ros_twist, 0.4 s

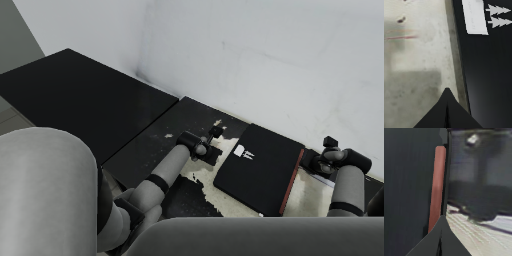R 481 -393 49, 55 -1 -83, -47 -83 -30, 0. L 511 -36 50, 29 -51 -81, -64 -73 23, 0. Base. Camera 64 60 708, 68 0 -73, 0 -100 -1

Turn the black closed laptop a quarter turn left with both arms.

right_twist: {linear: {x: 0.009, y: -0.002, z: -0.024}, angular: {x: 0.01, y: -0.02, z: -0.02}}
right_gripper: {position: 0.000}
left_twist: {linear: {x: -0.008, y: -0.017, z: -0.023}, angular: {x: -0.03, y: -0.03, z: 0.02}}
left_gripper: {position: 0.000}
cmd_vel: {linear: {x: 0.000, y: 0.000}, angular: {z: 0.000}}
